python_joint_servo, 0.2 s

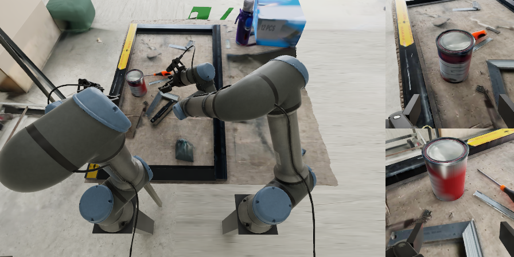R joints -52 -125 -104 8 110 -15, 621 126 141, 35 70 -63, 88 -47 -3, 87. L joints -42 -86 -145 -10 41 54, 505 363 191, 77 -28 -58, -34 -94 0, 88. Camera -129 -24 961, 50 0 -86, 1 -100 1
right.servo_j([-0.916, -2.179, -1.822, 0.133, 1.926, -0.268])
right.gripper.move(0.087)
left.servo_j([-0.730, -1.508, -2.537, -0.178, 0.708, 0.947])
left.gripper.move(0.088)

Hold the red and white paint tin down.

right.servo_j([-0.910, -2.341, -1.647, 0.139, 2.011, -0.348])
